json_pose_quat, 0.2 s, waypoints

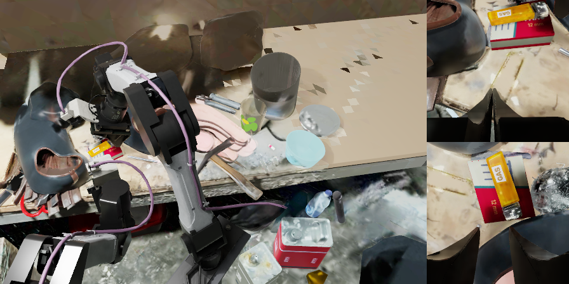R 386 -330 69, 29 38 -88, 82 -57 2, 33. L 336 -223 18, 88 -41 -24, -44 -90 -7, 0. Camera -182 10 854, 35 -50 -80, -81 -58 1
{"right": {"position": [0.386, -0.330, 0.069], "rotation": [0.103, -0.858, -0.451, -0.223], "gripper": 0.033}, "left": {"position": [0.336, -0.223, 0.018], "rotation": [0.113, 0.763, -0.198, 0.605], "gripper": 0.000}}

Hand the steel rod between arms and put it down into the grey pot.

{"right": {"position": [0.351, -0.330, 0.063], "rotation": [0.009, -0.946, -0.290, -0.142], "gripper": 0.025}, "left": {"position": [0.320, -0.215, 0.055], "rotation": [0.132, 0.752, -0.175, 0.622]}}
